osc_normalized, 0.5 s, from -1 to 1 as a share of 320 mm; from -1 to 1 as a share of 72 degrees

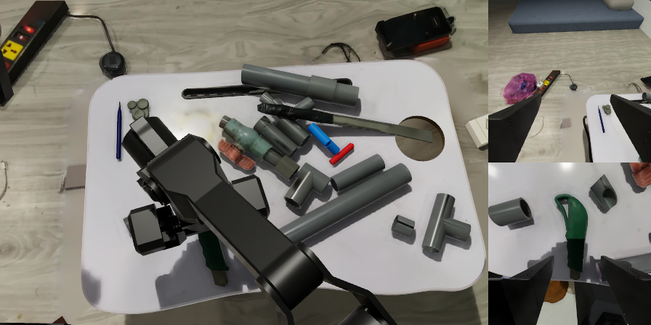R 205 -55 72, -2 -2 -100, 30 -95 2, 58. L 357 235 301, 79 1 -61, 2 -100 1, 86. Camera 28 -117 840, 34 0 -94, 1 -100 0

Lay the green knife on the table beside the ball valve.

[0.002, 0.008, -0.152, 0.002, 0.000, -0.002, -0.35, 0.000, 0.000, 0.000, 0.000, 0.000, 0.000, -1.00]
